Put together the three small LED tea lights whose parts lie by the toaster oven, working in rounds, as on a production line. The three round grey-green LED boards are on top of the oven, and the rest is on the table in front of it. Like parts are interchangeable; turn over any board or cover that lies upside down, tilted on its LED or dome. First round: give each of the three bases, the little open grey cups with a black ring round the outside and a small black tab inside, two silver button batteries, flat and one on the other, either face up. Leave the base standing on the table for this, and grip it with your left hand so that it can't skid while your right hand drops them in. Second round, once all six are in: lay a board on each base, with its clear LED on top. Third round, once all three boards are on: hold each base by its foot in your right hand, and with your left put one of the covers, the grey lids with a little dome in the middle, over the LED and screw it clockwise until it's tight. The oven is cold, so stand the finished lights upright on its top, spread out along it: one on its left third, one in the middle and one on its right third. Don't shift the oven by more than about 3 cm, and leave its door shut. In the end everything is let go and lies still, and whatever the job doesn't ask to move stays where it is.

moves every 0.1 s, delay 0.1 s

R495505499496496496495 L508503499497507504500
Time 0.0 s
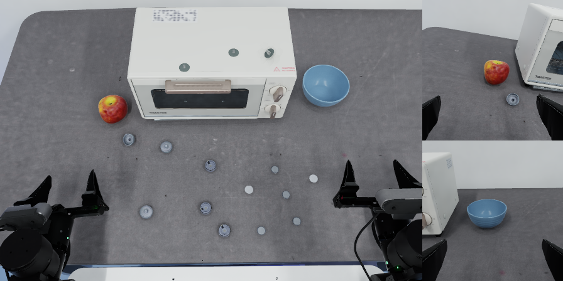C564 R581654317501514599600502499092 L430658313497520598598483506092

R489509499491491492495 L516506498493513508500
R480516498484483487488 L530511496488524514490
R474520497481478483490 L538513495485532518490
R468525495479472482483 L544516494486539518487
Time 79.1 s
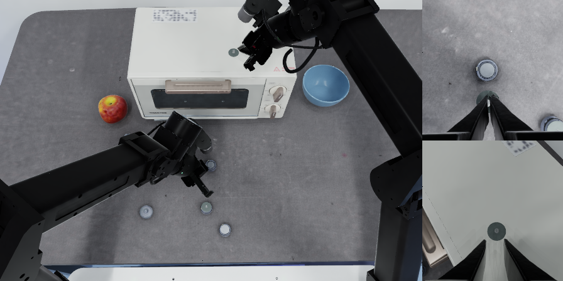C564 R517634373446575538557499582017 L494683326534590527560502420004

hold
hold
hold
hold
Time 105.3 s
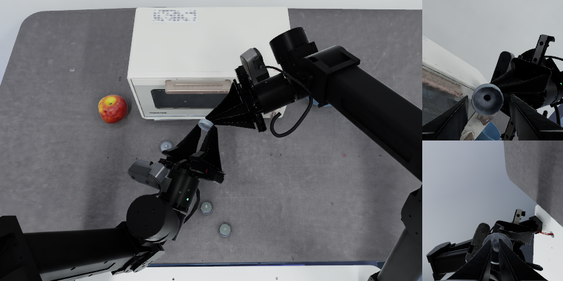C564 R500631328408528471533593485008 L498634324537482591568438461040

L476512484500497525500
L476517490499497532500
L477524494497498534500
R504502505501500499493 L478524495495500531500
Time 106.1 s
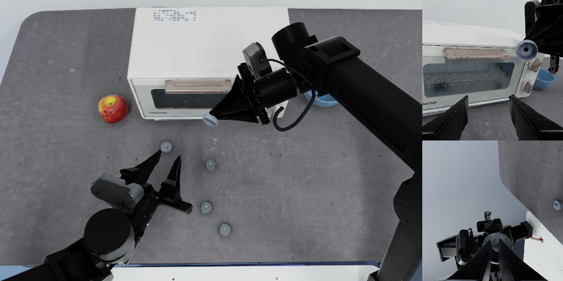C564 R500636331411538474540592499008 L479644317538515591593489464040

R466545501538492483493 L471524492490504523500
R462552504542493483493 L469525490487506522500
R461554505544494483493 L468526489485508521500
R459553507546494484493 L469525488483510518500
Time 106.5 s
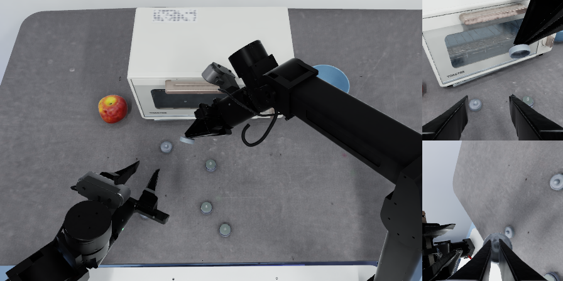C564 R486655329425565490554570547008 L467653314535540585591509459040

R458552509547495485493 L470525487482512515500
R458551509546496487493 L472522488484512509500
R459549510545498488493 L474520488486512504500
R469537510536499491493 L478517489489511500500
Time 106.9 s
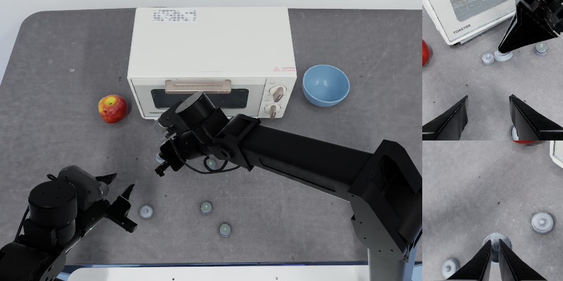C564 R469676329436573525557522579008 L453663310536563569584510447040

R480527509528500494493 L481514490492510497500
R489517509516501498493 L488508493495509496500
R493514505507501500493 L493504495498507497500
R496513502 L499500498500505498500
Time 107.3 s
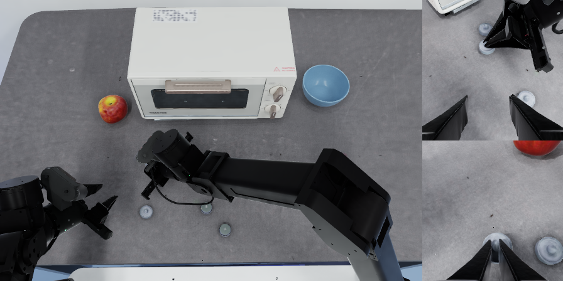C564 R464686331439568541556500583008 L447668307544568559580501440040

R498515501 L501498499
R499510500 L502496500
R500504500 L502496501
L501497501
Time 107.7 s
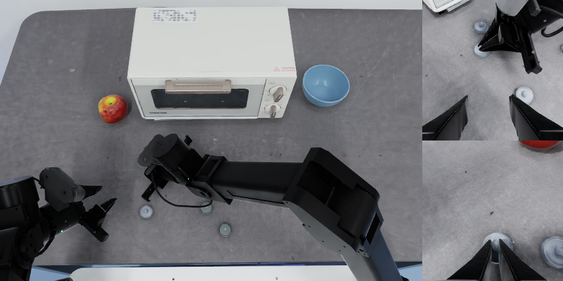C564 R463689331439568541556500583008 L447668306545568558578501438040

L501497501
L501498501
hold
hold
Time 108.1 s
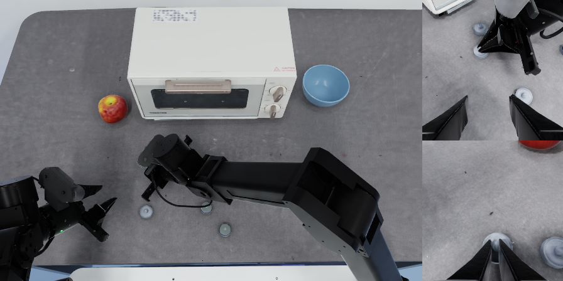C564 R463689331439568541556500583008 L447668306546568558578501438040

hold
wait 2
R500501500500500500514
R500500500500500500513
R500500500500500500509
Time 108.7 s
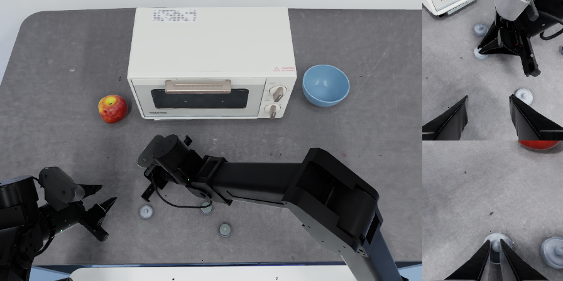C564 R463689331439568542556500583019 L447668307546567558578501438040

hold
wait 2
R507490497 L508502499
R513479493 L516505498499502501500
R526473489503500504500 L525511497498503502500
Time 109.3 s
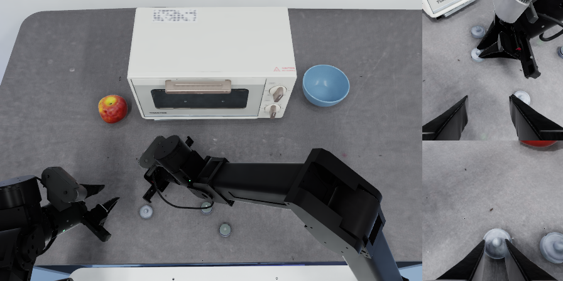C564 R466687329440568541556500583019 L451668306548567557576501435040

R537474487506501508500 L532515496498504503500
R549476485508501511507 L539517496499504503500
R555471483509500514507 L542518498499503503500
R557467482510499515507 L548520498499504503500
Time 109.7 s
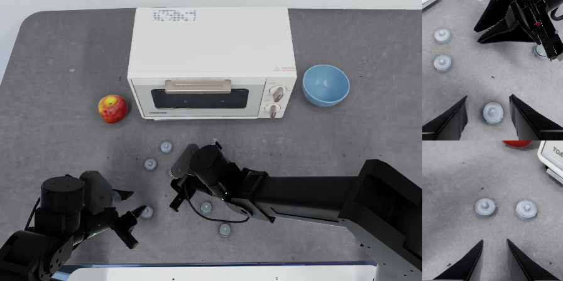C564 R486679322434558547558499582025 L467674303551571549569501427040

R557467481510499514500 L553520498499504503500
R558468480511499515506 L553518499500504503500
R559469479512498516505 L550515501500504502500
R555470479511498516506 L537510503501502500500
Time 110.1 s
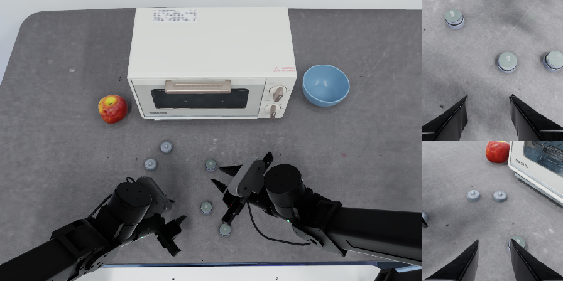C564 R507670316426542553558500581031 L485682301552575541561500421040

R551471480510498514500 L525506502502501500500
R536479485508498510500 L511503503
R522488489505498506500 L503500504
R509494493502498503500 L498500503
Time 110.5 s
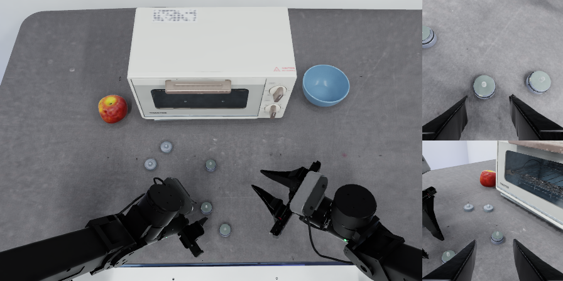C564 R526661310421522557558500581036 L495685301554575539559500419040

R502497496 L498500503
R500499498 L498501502
L498501502
L499501502
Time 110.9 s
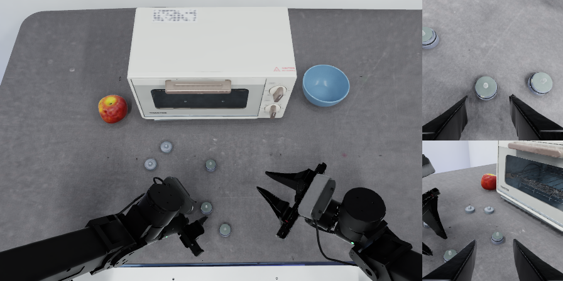C564 R527660309420521556558500582036 L494684302553574540559501419040

hold
hold
hold
hold
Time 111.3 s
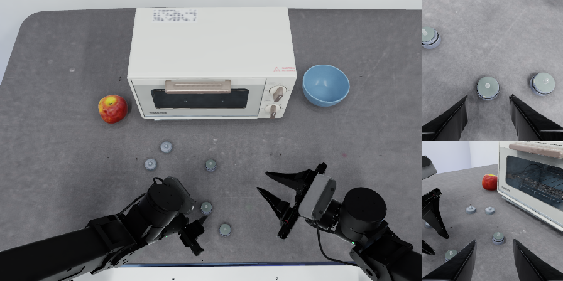C564 R527660309420521556557501582036 L494685302553574541560502420040

L505507504
L510515507
L512515508
L512509508
L508503506
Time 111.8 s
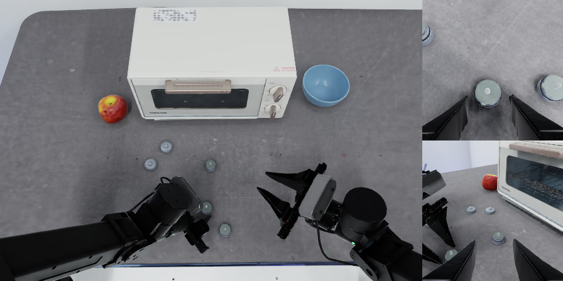C564 R527660309420521556557501582036 L497690304552576540560502420040

L504500503
L502499501
hold
L501499500500500500479
